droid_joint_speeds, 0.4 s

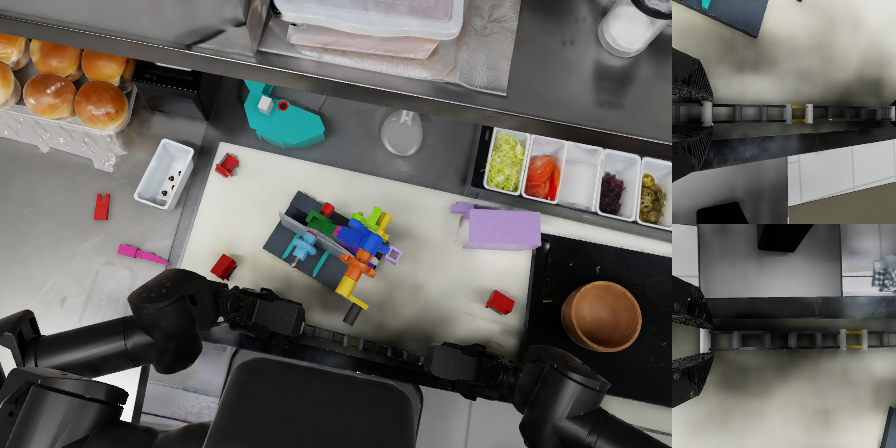R joints -28 -76 79 -135 -14 41 23, 188 -202 26, 1 34 -94, 100 -2 0, 23. L joints 3 53 -48 -135 -13 47 -45, 194 76 32, -1 -50 -87, -100 2 0, 24. Camera 153 -9 1110, 23 6 -97, 23 -97 0

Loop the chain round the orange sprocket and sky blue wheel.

[0.00, -0.05, -0.01, 0.00, -0.02, -0.08, 0.00, 0.89, 0.04, 0.05, 0.06, -0.02, 0.07, -0.06, 0.02, 0.89]
